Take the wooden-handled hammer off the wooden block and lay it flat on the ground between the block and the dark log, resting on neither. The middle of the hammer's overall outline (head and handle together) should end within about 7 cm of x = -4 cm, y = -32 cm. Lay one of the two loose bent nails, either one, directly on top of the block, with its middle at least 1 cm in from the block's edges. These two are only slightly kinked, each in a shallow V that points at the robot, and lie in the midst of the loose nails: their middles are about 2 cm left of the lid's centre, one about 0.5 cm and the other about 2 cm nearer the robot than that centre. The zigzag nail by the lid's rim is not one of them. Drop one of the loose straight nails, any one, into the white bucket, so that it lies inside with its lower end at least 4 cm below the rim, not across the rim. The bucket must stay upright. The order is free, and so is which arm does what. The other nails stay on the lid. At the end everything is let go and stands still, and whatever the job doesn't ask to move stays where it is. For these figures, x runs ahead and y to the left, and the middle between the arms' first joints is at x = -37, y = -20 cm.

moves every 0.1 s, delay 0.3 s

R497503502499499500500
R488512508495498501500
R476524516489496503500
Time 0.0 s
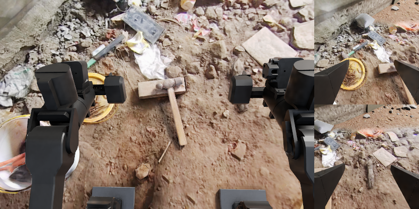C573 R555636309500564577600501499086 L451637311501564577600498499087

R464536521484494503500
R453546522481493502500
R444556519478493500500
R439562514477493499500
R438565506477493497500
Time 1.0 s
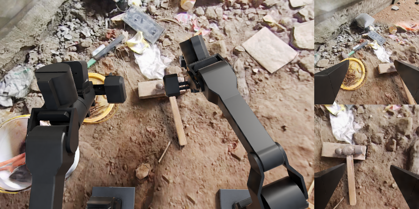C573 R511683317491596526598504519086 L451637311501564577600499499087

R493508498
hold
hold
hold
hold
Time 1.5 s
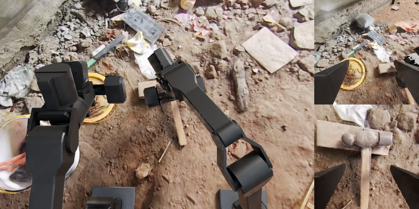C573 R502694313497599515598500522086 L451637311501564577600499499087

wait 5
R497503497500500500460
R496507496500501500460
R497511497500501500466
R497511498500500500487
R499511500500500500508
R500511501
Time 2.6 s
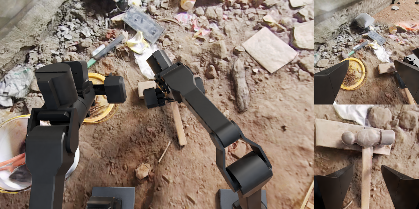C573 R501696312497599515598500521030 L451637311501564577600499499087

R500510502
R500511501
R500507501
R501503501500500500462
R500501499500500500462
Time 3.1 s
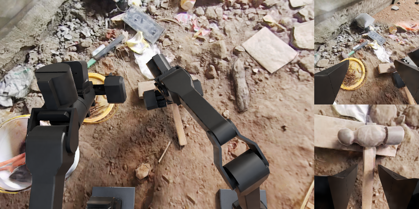C573 R501701312497599515598500521038 L451637311501564577600498499087

R500501499499500500477
R500501500499500500482
R500500500500500500482
R501500500500500500482
R500495498
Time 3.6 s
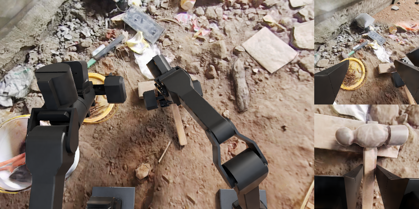C573 R500702312497599515598500521019 L451637311501564577600498499087

R500489500
R500487501
R499486501
R499482502
R499484502
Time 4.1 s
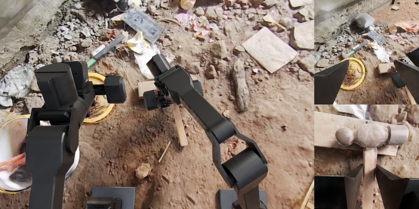C573 R501701312498599513598500521019 L451637311501564577600498499087

R500490501
R500496501
R499497501
R499497501
R500497502
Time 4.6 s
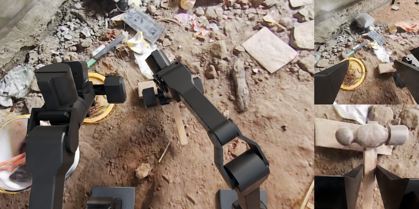C573 R501696312497599514598500521019 L451637311501564577600498499087

R499497501
R499497501
hold
hold
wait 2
R511501501499501499490
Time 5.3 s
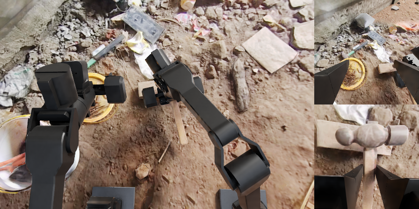C573 R501695312497599514598500521019 L451637311501564577600498499087

R537504502496502499490
R566507500492504498490
R581509495489506499490
R573509489489506500490
R549506489493504501490
R519502494497501501490
R503501498
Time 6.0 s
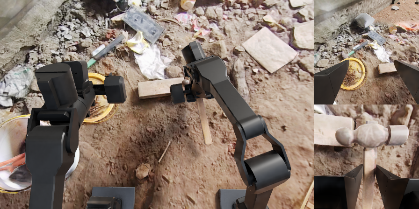C573 R530698311499600502599501513019 L451637311501564577600498499087

hold
hold
hold
hold
R501506499 L500500500500502502500
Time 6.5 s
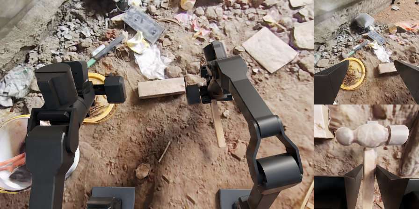C573 R534698310498600500599502513019 L451637311501564577600498499087

R501512499 L500500500500504505500
R500515499 L500500500500508510500
R500515500 L500500500501511514500
R500510500 L500500500500509511500
R500509500 L500500500500512515500
R500510499 L500499500501516519500
R500507500 L500500500501513516500
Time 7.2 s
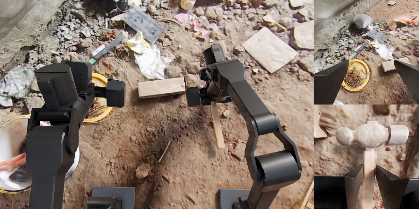C573 R535704310498600499599502512019 L451637311501564577598514486087

R500506499 L500501500500515518500
R500506500 L500500500500520525500
R500505500500500500525 L500500500501525531500
R499503500500500500525 L500500501501525530500
R500500500500500500524 L501500500500523528500
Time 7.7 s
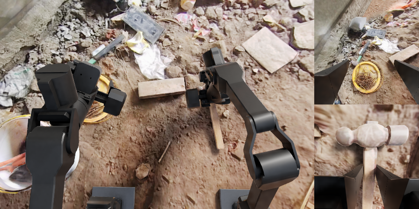C573 R535707310498600499599502512019 L451637311501565576581543462087

L500499500501521526500
R500498499 L500500500501515518500
R499495499 L500501500500509511500
R500493500 L500500500500505506500
R500494500 L499499500500504506500
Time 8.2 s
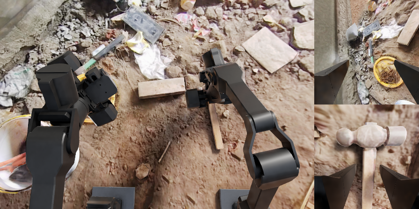C573 R535707310498600500599502512044 L452637311501565576535571438087

R500495499 L500499500500504505500
R500495500 L500499500500504505500
R500497500 L500500500500503504500
R500496500 L500500500500502503500
R500496500
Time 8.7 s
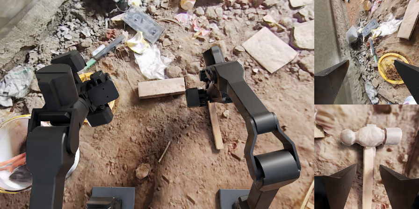C573 R535704310498600500599502512044 L452637311501566575525573436087

R500495500 L500500500500502502500
R500496500
R500496499
R501496499 L500500500500501502500
R500496500
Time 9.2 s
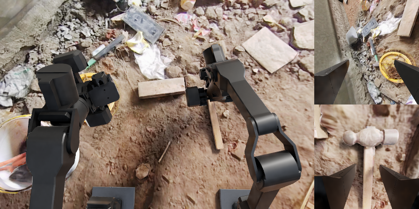C573 R534702310498600500599502512044 L452637311501566575520574436087

R500496500 L500500500500502502500
R500496499
hold
hold
hold
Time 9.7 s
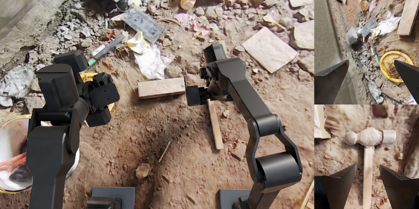C573 R534700310498600500599502512044 L452637311501566575518574435087

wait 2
R501497501502500500500
R504485505506501501500
R510469510513502502500
R515453512519503503500
R519442511523504503500
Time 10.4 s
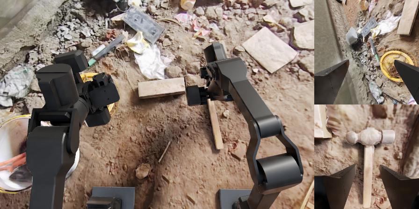C573 R535698310497600503599502512044 L452637311501566575518574435087

R522434508526504502500
R525429502527504501500
R526428496528504500500
R525431490527505500500
R523438486525505499500
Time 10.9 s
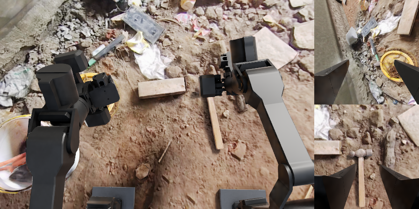C573 R543672315494593537600504507044 L452637311501566575518574435087

R519447483521504499500
R514461485516503498500
R508478490509502499500
R504492496504501499500
R501499499
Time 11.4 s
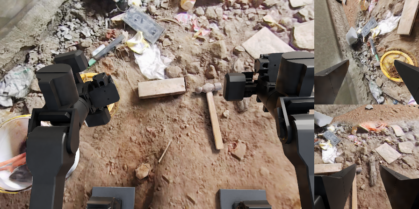C573 R554639310499567575600501500044 L452637311501566575518574435087

hold
hold
hold
hold
L498506503498501502500
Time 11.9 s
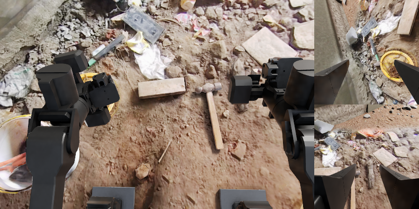C573 R555637309500564577600501500044 L452637311501566575518574435087

L491523511492503507500
L481546518483504512500
L472567519475506515500
L467583515470509515500
L463588507468512514500
L465586498468513510500
L468576490471513507500
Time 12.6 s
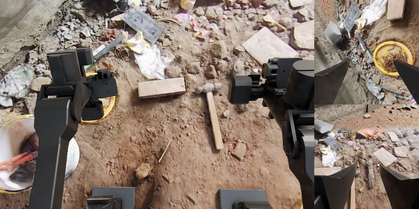C573 R555637309500564577600501500044 L442663318493586551499551414087

L476560488477510503500
L485537491486507501500
L495514496495503500500
L499503499
hold
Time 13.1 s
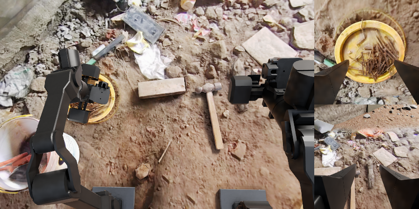C573 R555637309500564577600501500044 L428697314490599511477508403087

hold
hold
L500501499500500500460
L500503500500500500460
L500503501500500500460
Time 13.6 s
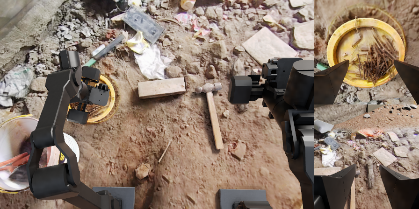C573 R555637309500564577600501500044 L428698314490599510476508403087

L500504500499501500461
L500505500499500500482
L501505500500500500494
L501504500500500500507
L500505500
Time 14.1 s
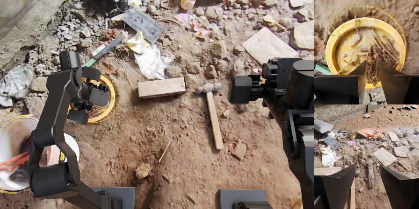C573 R555637309500564577600501500044 L428699314490599510476507403003

L500505501
L500506501
L500507500
L500507500
L500506500
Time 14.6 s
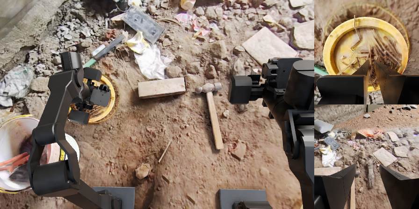C573 R555637309500564577600501500044 L428702314490599510476508403010

L500504500
L500502500
L500502499
hold
L500501500500501500490
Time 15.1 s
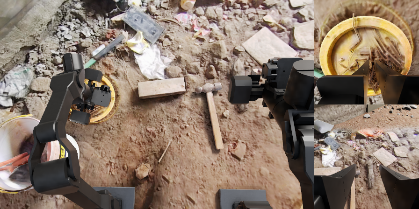C573 R555637309500564577600501500044 L428704314490599510476508403010

L500501500500501500490
hold
L500500499
L500496499
L500491500
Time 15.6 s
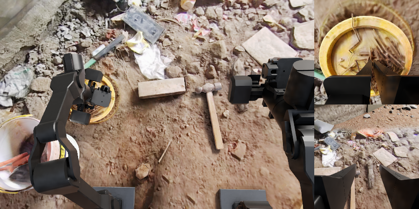C573 R555637309500564577600501500044 L428704314490599510476508403002

L501488501
L500488501
L500492501
L500496500
hold
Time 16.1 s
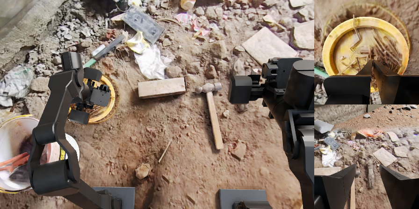C573 R555637309500564577600501500044 L428700314490599510476507403002

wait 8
L498494501501498500499
L494479501502494499499
L489460500503489498499
L485443496505484497499
L484432489506481496499
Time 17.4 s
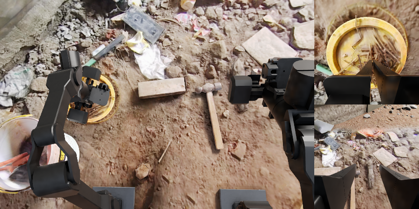C573 R555637309500564577600501500044 L427697315490599511478509403002

L485428482507479495499
L489430476506480495499
L493438474506482496499
L496453476505486497499
L498472483503491498499
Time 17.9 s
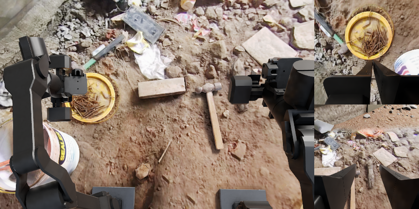C573 R555637309500564577600501500044 L420664309491598518511519402002

L500489492501496499499
L500498498
hold
hold
hold
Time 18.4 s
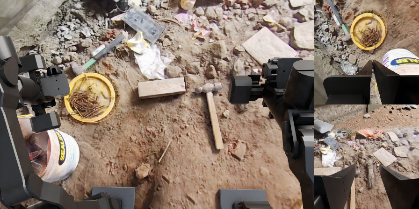C573 R555637309500564577600501500044 L419650302491597521525523406002

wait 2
L493499492500496500499
L477497470501485499499
L464496443502473499499
L463498428503466499499
L473501432503468499499
L486502453502477499499
L495501480501490500499
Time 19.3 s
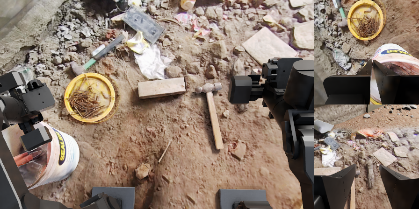C573 R555637309500564577600501500044 L407649283486597521553525419002

L500500496
L500500500
hold
hold
hold
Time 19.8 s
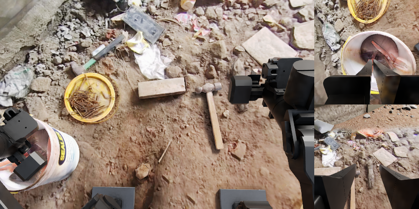C573 R555637309500564577600501500044 L403649271482596519569527432002

hold
L500501499499500500540
L500500500500500500540
L500500500500500500538
L500501500500500500517
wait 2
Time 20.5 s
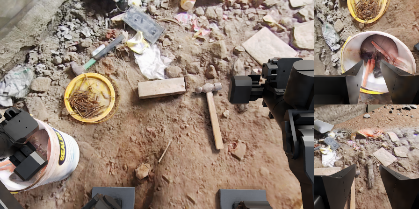C573 R555637309500564577600501500044 L404649271482596519569527432048

hold
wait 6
L502499509499505500500
L509498532498515500500
L521498558497528500500
L533502571497534501500
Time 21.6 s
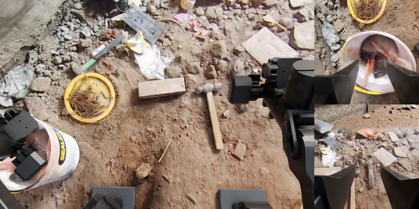C573 R555637309500564577600501500044 L404649272482596519568526431048

L539504567497532501500
L531504546498522501500
L514503519499510500500
L503501504
hold
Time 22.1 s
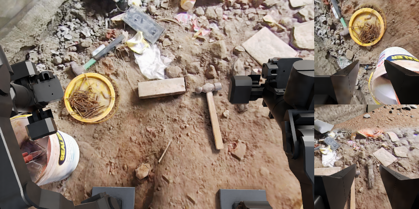C573 R555637309500564577600501500044 L418650301491597521527523406048

hold
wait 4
L500505503
L501519511499503501500
L503537522498507502500
L506555528496511502500
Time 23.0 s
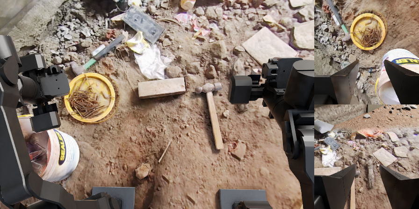C573 R555637309500564577600501500044 L419651302492597521525522406048

L510565528495513503500
L514571524495513503500
L516570517495513503500
L516564510496512502500
L513550504497510502500
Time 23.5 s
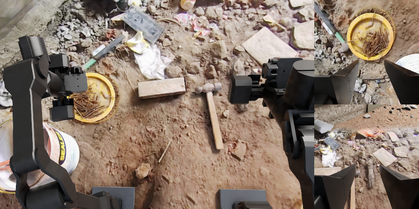C573 R555637309500564577600501500044 L423678314492598516507517402048

L508530501498506502500
L503512499
L501502500
hold
hold
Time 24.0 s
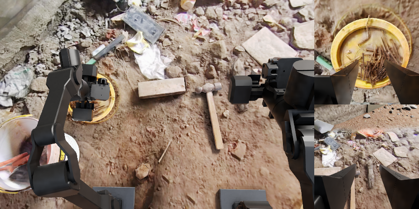C573 R555637309500564577600501500044 L429699316491599513492512401048

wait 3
L500501501500501500462
L500503501500501500462
L501505502500502500477
L501505502
L500506501500501500506
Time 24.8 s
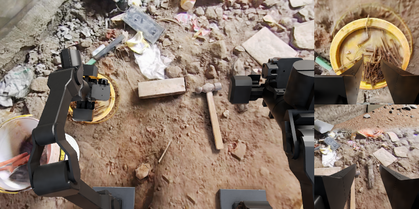C573 R555637309500564577600501500044 L429699316491599513492512401012

L500506501
L500504501
L500504500
L500504501
L500505501
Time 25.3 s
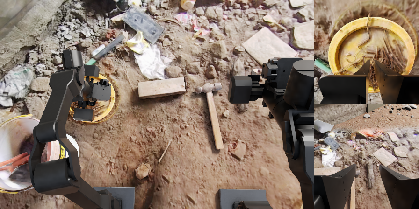C573 R555637309500564577600501500044 L429702317491599513491512401007

L499503500
L500502499
L499502499
L498501500
L497500500
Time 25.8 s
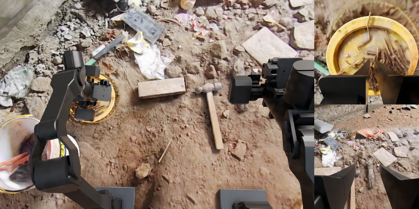C573 R555637309500564577600501500044 L429703317491599513490512401007

L497500501
L497500501
L497499501
L496499500
L497500500
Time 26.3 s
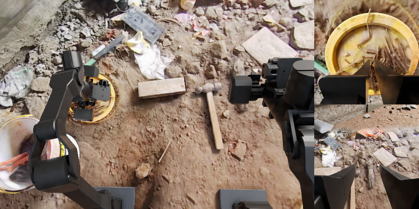C573 R555637309500564577600501500044 L427703317491599513490512401007

L497500500
L497499501
L498499500
hold
hold
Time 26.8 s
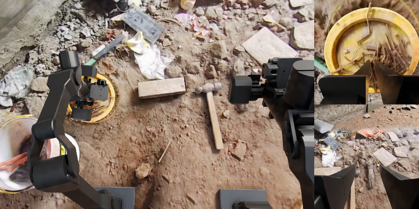C573 R555637309500564577600501500044 L426703318491599513490512401007

hold
L500501500
L501501501
L500502500499501500493
L500501500500501500493
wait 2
L500494500
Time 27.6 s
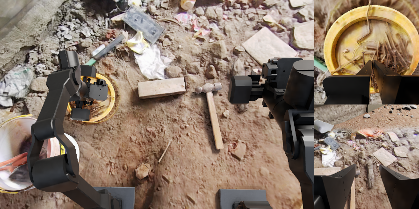C573 R555637309500564577600501500044 L425703318491599513490512401002

L500488500
L500489500
L499488501
L500487501
L500488501
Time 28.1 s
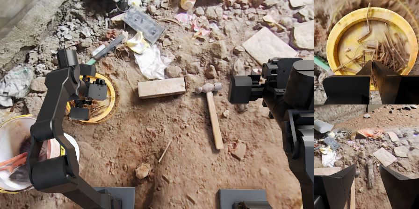C573 R555637309500564577600501500044 L426700317491599513490512401002

L500494501
hold
hold
hold
hold
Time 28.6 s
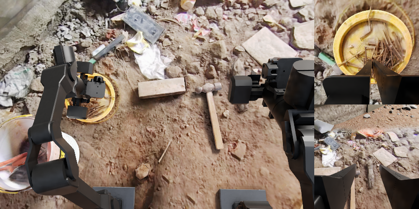C573 R555637309500564577600501500044 L425696318491599513490512401002

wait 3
L507500503
L525499512498500498498
L551497522497500496499
L574497525495500495499
L592498521494500495499
L601498512493499496499
L601499501493499497499
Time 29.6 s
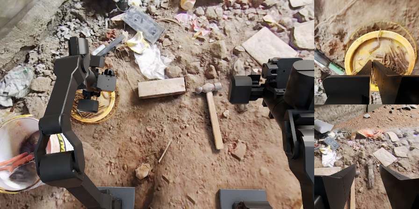C573 R555637309500564577600501500044 L443696325495599509490509401002

L590500492493500498499
L571501488495500499499
L543501490497499500499
L517501495
L503500500
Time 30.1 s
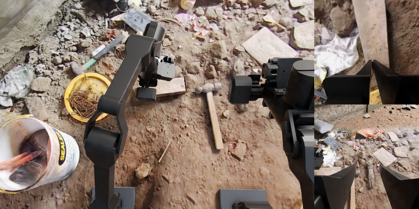C573 R555637309500564577600501500044 L489696326499600498490498401002

hold
hold
hold
hold
hold
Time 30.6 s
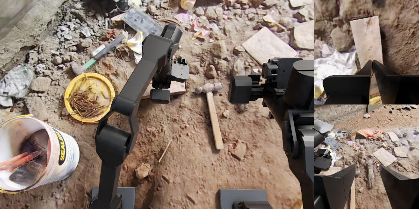C573 R555637309500564577600501500044 L493696325499600497492497400002

L500503499500501500499
L499507498
L499510497499502500499
L499509497
L499508498
L500507499
L500503501500501500523
L501502500500501500523
